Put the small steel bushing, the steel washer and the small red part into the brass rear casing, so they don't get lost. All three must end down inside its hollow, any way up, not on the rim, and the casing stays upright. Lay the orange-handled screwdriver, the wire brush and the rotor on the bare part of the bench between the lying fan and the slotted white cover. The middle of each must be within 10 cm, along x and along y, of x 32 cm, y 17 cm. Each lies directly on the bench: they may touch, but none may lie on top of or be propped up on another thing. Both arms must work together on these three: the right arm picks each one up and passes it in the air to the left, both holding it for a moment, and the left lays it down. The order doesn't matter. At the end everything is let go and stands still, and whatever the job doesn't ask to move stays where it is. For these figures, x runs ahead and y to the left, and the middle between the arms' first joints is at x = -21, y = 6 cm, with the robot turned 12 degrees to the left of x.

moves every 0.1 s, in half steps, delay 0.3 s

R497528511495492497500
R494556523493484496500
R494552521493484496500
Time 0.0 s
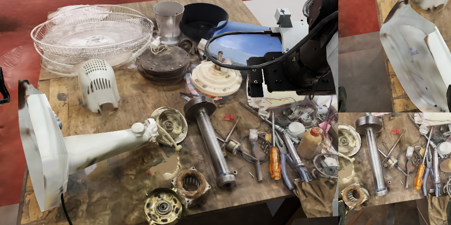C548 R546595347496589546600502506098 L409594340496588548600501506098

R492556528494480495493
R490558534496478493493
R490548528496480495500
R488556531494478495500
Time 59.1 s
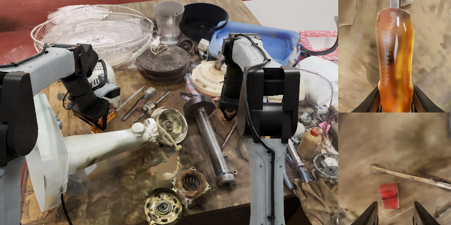C548 R543666395504600498476499403034 L446661380515599501584487447030

R500492506
R500492506
R500492506
R500492506
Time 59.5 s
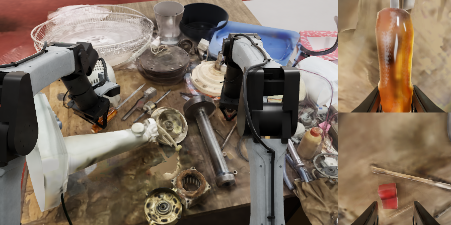C548 R543666395504600498476499403034 L446661381516599502584488447030

R500492506
R499492504
R499494504
R499494502
R499494502
R499494504
R501494502
R501496502
R501496502
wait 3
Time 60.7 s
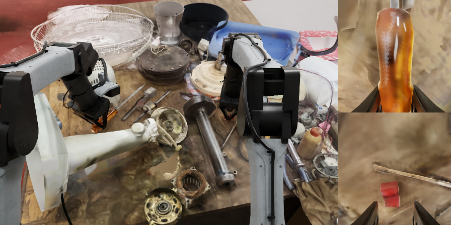C548 R543666396504600499476500403034 L446661380515599501584488447030

hold
hold
hold
hold
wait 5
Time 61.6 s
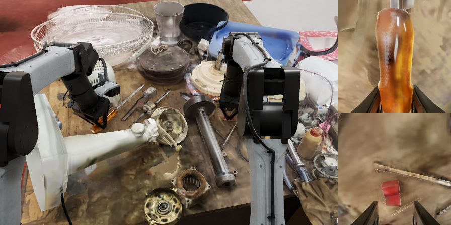C548 R543665396504600499476500403034 L446661380516599501584488447030

R501508502502504499505 L496516499
R499514504501506498505 L493528498
R500518506501508498500 L493538498500498500490
R501520504499508498500 L493538496
R501526502499506498500 L491538497
R502532499 L491532498
R501538498 L491530497
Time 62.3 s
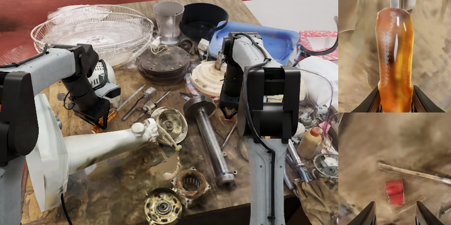C548 R543665397504600501474502403039 L446663380516599502584487447030

R501534496 L491526497
R501534496 L491522497
R503538495 L491518497
R502542491493500498500 L492514494
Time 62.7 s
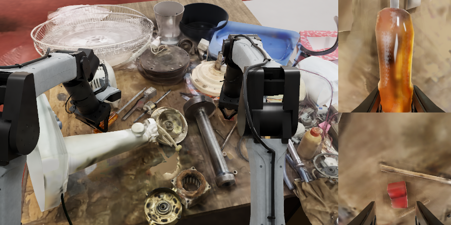C548 R543667398504600502473503404039 L446666381516599502584488447030

R502538493495500497500 L491514492
R502534493493500498500 L492512494498498501517
R502534491493500498500 L495506497500500500517
R502530491493500498500 L498500501502500499515
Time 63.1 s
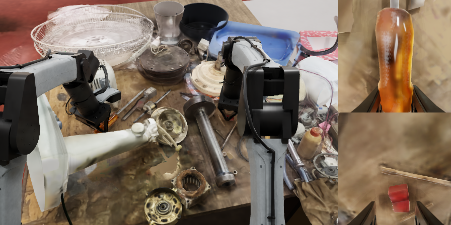C548 R543668398504600503472504404039 L446667381516599502584488447030

R502530491493500498500
R502532491493500498500
R502530491493500498500
R502528491493500498461 L500496500
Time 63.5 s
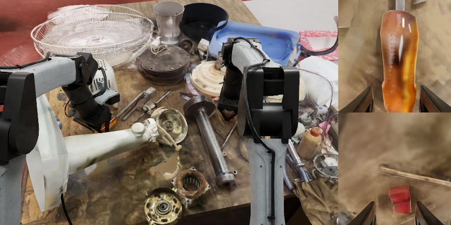C548 R543668398504600503472504404039 L445668380516599502584487448045

R502526491493500498461 L500496500
R502522493493500498484 L500496500
R502524487491502498500 L500496500
R502524487491500498500 L500496500
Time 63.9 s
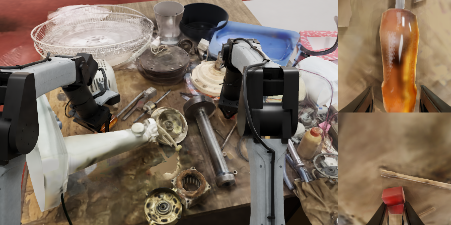C548 R543669398504600504473505404008 L445669380516599502584487448045

R502522487491500498500 L500496500
R502522487491500498500 L500496500
R502522487491500498500
R502522487492500500500
R502522487492500500500
R502522487492500500500
R502522487492500500500
R502522487492500500500
R502522487492500500500
R502522487492500500500
R502522487492500500500
R502522487492500500500
R502522487492500500500
R502522487492500500500
R502522487492500500500
R502522487492500500500
R502522487492500500500
R502522487492500500500
R503506491492500500536 L498466501
R504490493492500500536 L496434501
R503492489492500500523 L494408502
R501494481490500501500 L492396507
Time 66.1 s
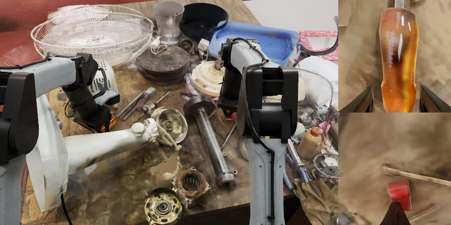C548 R543669399505600504472506404006 L445668380516599501584487448045

R501494481492500500500 L492408500
R500492485494500502500 L492446494
R505494488493498496500 L493464492494500502510
R509494487493494492500 L493470492494500502510
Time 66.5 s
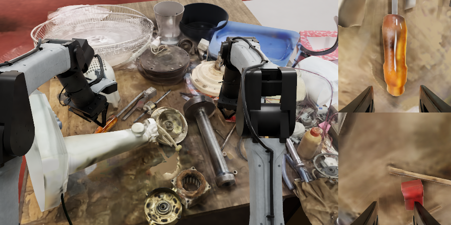C548 R543669399506600503472505404035 L445656381516599503584488448045

R512494490492492488500 L493466498496500501505
R514494492494492487500 L492470500
R515494493495492489500 L494480500
R515496493497494490500 L496486499498500501506
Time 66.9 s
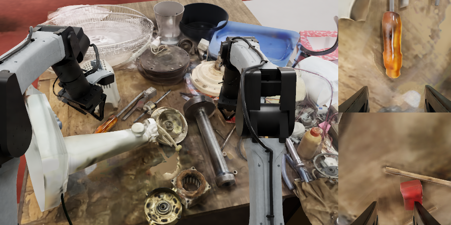C548 R543669398507600501473503404035 L444648380516599502584487448054

R515500495497494490500 L496488501498500501506
R515502495498496492500 L495484506
R515504495498496492500 L496482507
R515506495498496492500 L496490507
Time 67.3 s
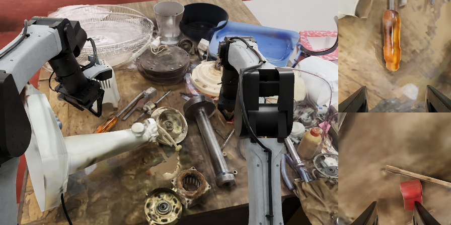C548 R544669398510599500475502403035 L443644379516599501584487448058

R515508495498496494500 L497502505
R515508495498496494500 L499506504
R513508496498496494500 L498506507
R511508497498496494500 L498506509
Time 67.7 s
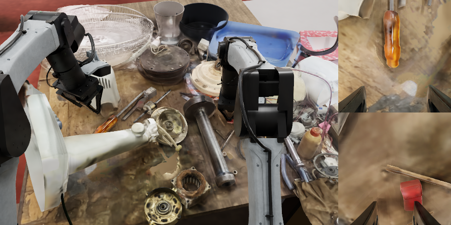C548 R544669398512599500476502403035 L443641379516599502584487448060

R511508497 L498506509
R511508497 L498506509
R511508497 L499510504
R511508497 L499514502
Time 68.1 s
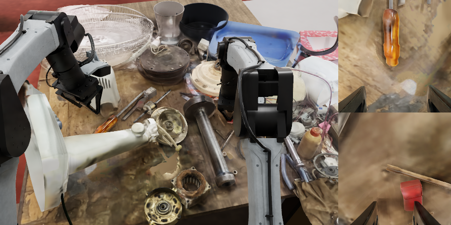C548 R544669398512599500477503403035 L443641379516599502584487448060

R511508497 L500516500
R511508497 L500514500
R510508497 L500508500
R510508497
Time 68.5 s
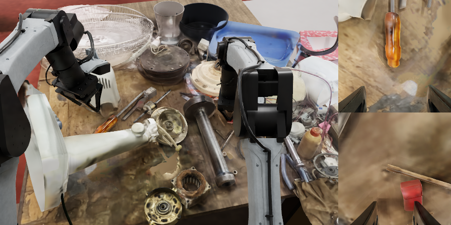C548 R544669398513599500477503403035 L443640380516599503584488448060

R511508497
R511508497
R506496498
R500486500
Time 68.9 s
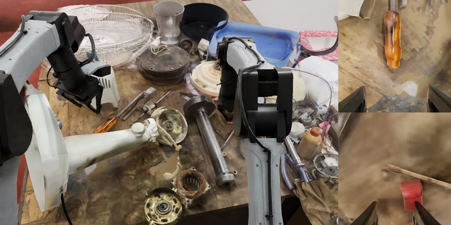C548 R544669398513599500477503403035 L443642380516599501584487448060

R502476499
R506468498
R507470494499502496500
R508472491499506496500
R505472496
R506472498504504499500
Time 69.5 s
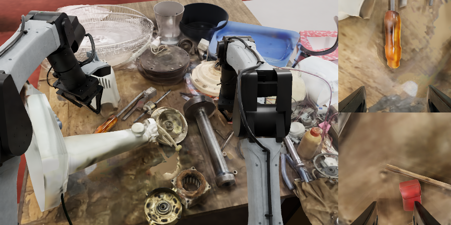C548 R544669397514599497477500403035 L443642380516599501584487448060

R508474500506504498500
R508474498506504498500
R508472498508502500500
R507464508510502499500
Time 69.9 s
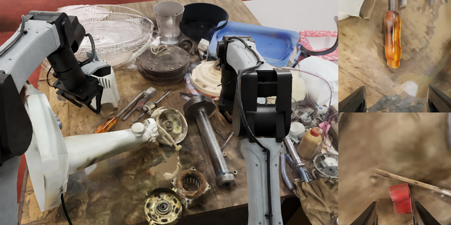C548 R545669394515599493475497403035 L443642380516599501584487448060

R507464508510502499500
R505462511510502499500
R505462511510502499500
R505462511510502499500
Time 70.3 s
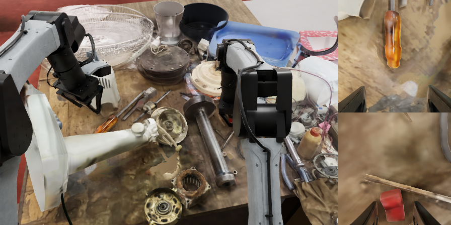C548 R545670393515598492475496403035 L443642380516599501584487448060

R505462511510502499500
R505464509510502499500
R503464510511500501500
R501468510509500502500
R500476508508500500500
R502490506
hold
R501504502
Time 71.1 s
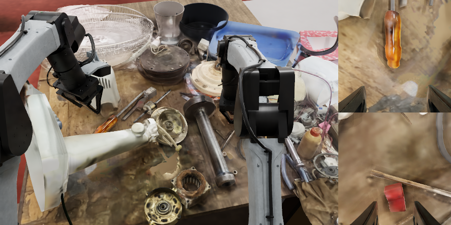C548 R545666393515599495475499403035 L443642380516599501584487448060

R501506502
R501504502
hold
hold
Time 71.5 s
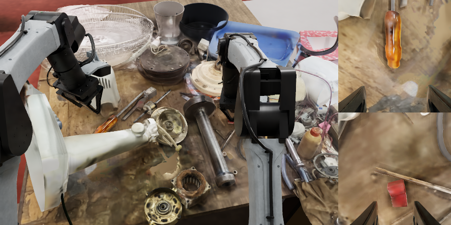C548 R545665394515599496475500403035 L443642380516599501584487448060

hold
R503510497498496501494
R505516496498492499494
R505516494498492499500
R506514498499494498500
R506512500
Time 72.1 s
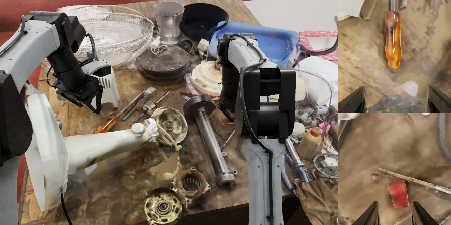C548 R545666394516599496475500403031 L443642380516599501584487448060

R505508503
R505508503
R506506505
R504506501
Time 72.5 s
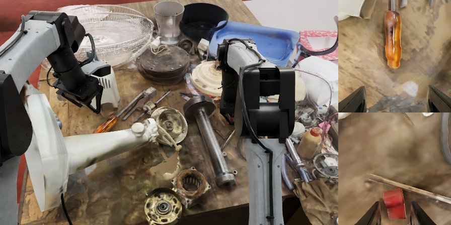C548 R546669393516599495477499403030 L443642380516599501584487448060

R502504501
R502502499
hold
hold
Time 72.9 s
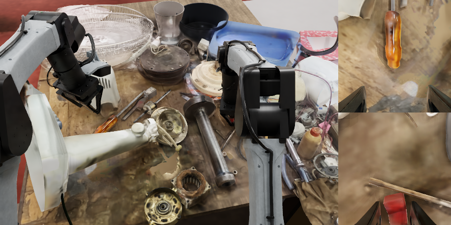C548 R546670393516599496477500403030 L443642380516599501584487448060

R504502499500498500483
R502502499500498500483
R501502498498498501491
hold
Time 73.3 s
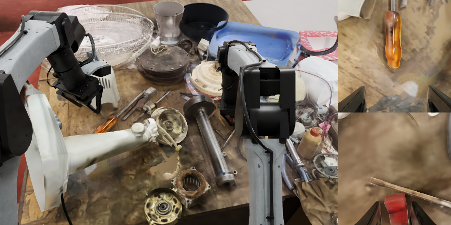C548 R546670394517599497477500403026 L443642380516599501584487448060

hold
hold
R499500498498500501483
hold
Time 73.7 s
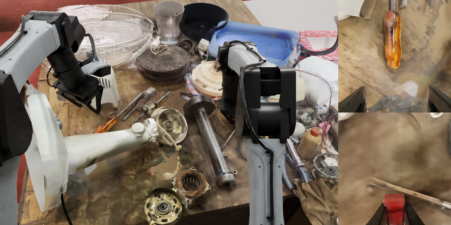C548 R546670394517599497478501402017 L443642380516599501584487448060

hold
hold
hold
hold
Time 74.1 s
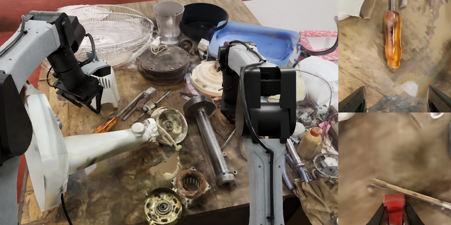C548 R546670394517599497478501402016 L443642380516599501584487448060

hold
R499502502
R499504502
R498504501
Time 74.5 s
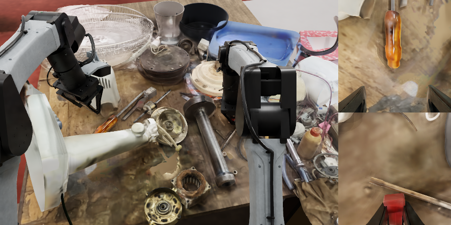C548 R547670393517599496478500402016 L443642380516599501584487448060

R498504501
R499504502
R498504501
R498504501
R498504501
R498504501
R498504501
R498504501
R499504498
R499504498
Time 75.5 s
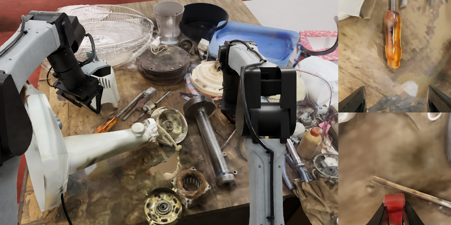C548 R547670393517599496478500402016 L443642380516599501584487448060

R498486499
R497468497
R496440495
R497418490
R484418467498492501490
R468422443498486501490
R461426432498482501490
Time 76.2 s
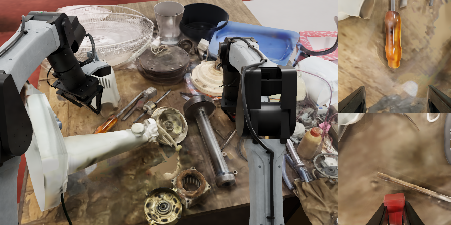C548 R547666394517599497478501402016 L443642380516599501584487448060

R446428437504474501490
R439440443506470500490
R443456444506470500490
R445460448508468500490
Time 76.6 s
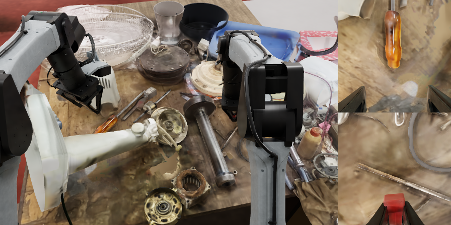C548 R543659386517598495483497401016 L443642380516599501584487448060

R445460450511468501490
R451460456511470501490
R449458457511470501490
R446460454511468501490
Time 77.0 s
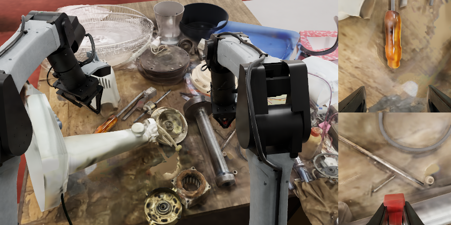C548 R534654375517598496498496400016 L443642380516599501584487448060

R456466457508472500490
R452466452508468500490
R451466450508466500490
R462472457506472500490
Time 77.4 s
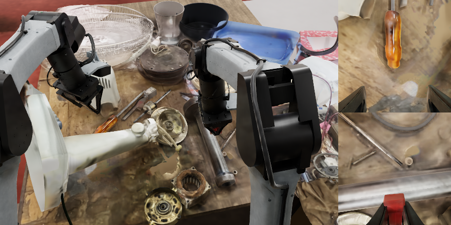C548 R526650366517599500514498401016 L443642380516599501584487448060

R457470454508470500490
R456474451508468500490
R465478458506474498490
R460478458506470500490
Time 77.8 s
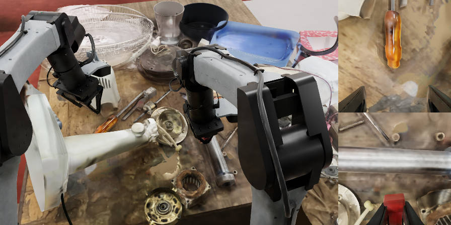C548 R519648358516599504530499405016 L443642380516599501584487448060

R461480455506468500490
R457486442506460498490
R449484440508456500490
R453488447508458500490
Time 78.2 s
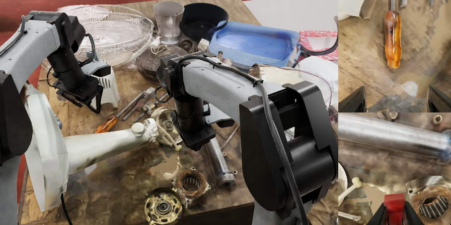C548 R512646350515599507544499410016 L443642380516599501584487448060

R456492453508458500490
R460496458508458500490
R463500459508458500490
R464500463509458502490
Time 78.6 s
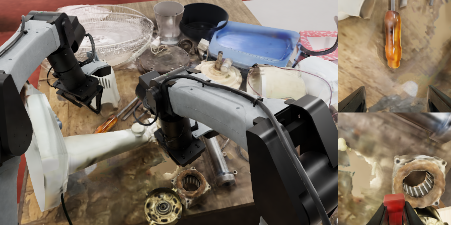C548 R503646340513599510563499422016 L443642380516599501584487448060

R465500467509458502490
R467502472509456502490
R469504474509456502490
R472504477509456502490
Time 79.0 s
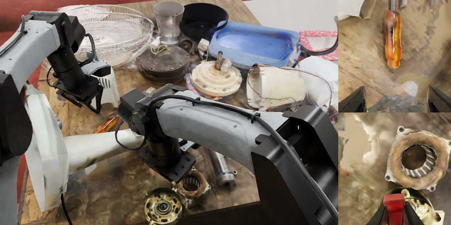C548 R497648331511599512578499438016 L443642380516599501584487448060

R473502481509456503490
R481496491509468503490
R481496493509470503490
R481496493509470503490
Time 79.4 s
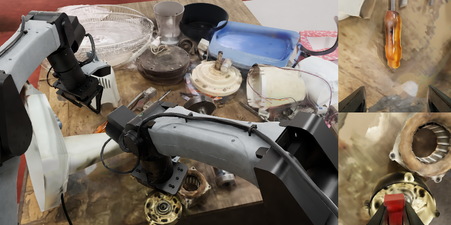C548 R493651325509599514590498457016 L443642380516599501584487448060

R483498493507470504490
R486496494507472504490
R486496496507472504490
R484494494507476504490
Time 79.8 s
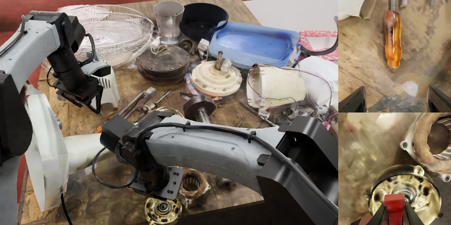C548 R490653323506599516596499471016 L443642380516599501584487448060

R484494494507482504490
R484494494506490507490
R489494497506494505490
R494492500506496505490
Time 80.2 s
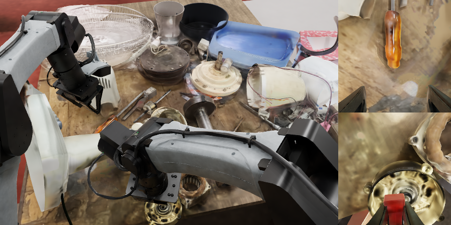C548 R489654321504598517598499483016 L443642380516599501584487448060

R494490502506498505490
R494490502506498505490
R494490502506498505490
R494490502506498505490
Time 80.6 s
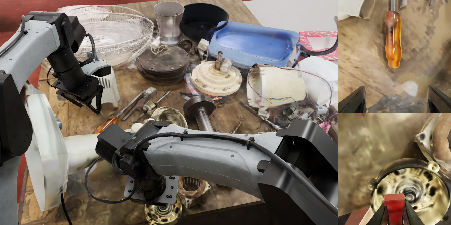C548 R488654321503598518599499485016 L443642380516599501584487448060

R496490501506498505490
R499494502
hold
hold
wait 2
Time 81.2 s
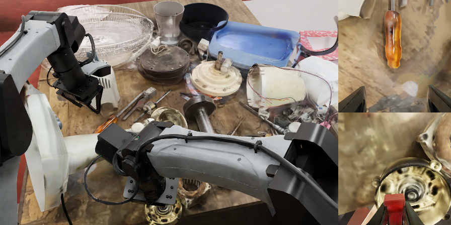C548 R488653321501598520599502486016 L443642380516599501584487448060

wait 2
R496512493496500499490
R492524488494500500490
R493532490494500500490
R495538491494502500490
R495538497494502500490
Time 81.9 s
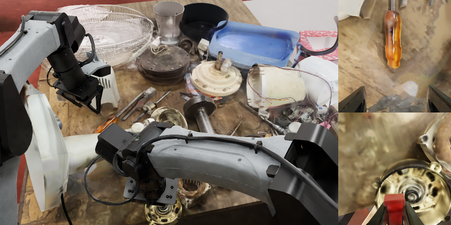C548 R487653321501598520599502486016 L443642380516599501584487448060

R494536500
R492528500
R494520500
R495512497494504502514
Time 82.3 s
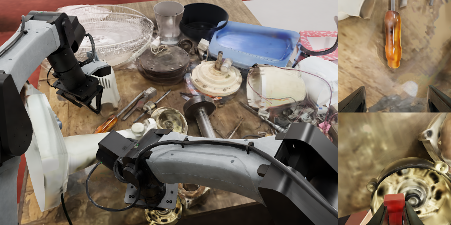C548 R488657320501598520599501487016 L443642380516599501584487448060

R497512497494504500507
R499512496494502500505
R499512496494502500500
R499510496
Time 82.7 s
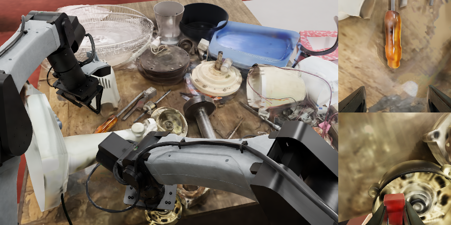C548 R487659321501598520599502487021 L443642380516599501584487448060

R499506496
hold
hold
hold
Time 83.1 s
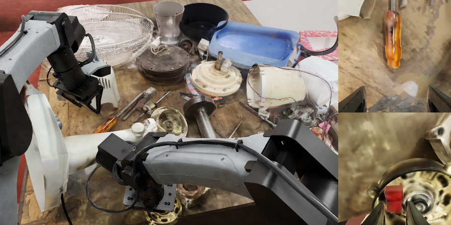C548 R487660320501598518599501487023 L443642380516599501584487448060

R499480496
R500460492
R523442501497506503500
R544428516497512505500
R568436523494516508500
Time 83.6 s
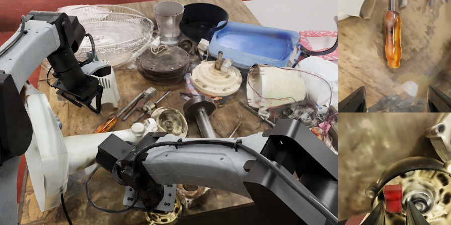C548 R487660319502599517599501487023 L443642380516599501584487448060

R581448526492516509500
R570466517492510507500
R571474514491508505500
R574478511489508505500
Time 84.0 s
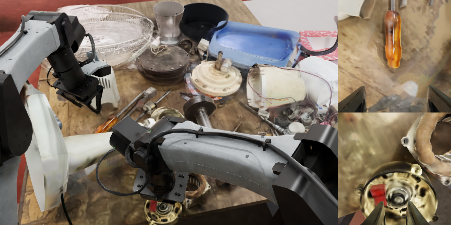C548 R494653323500599514597503477023 L443642380516599501584487448060

R563482508489506505500
R566480510490506507500
R568478511490508509500
R553478509494504508500
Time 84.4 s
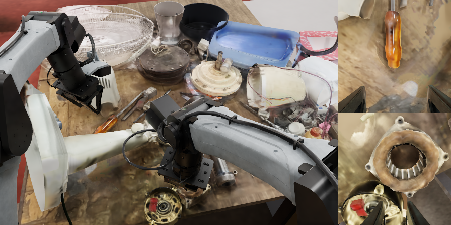C548 R506650327498600509594505465023 L443642380516599501584487448060

R557474514494506508500
R556470519493508511500
R567472528491514511500
R571480529488514510500
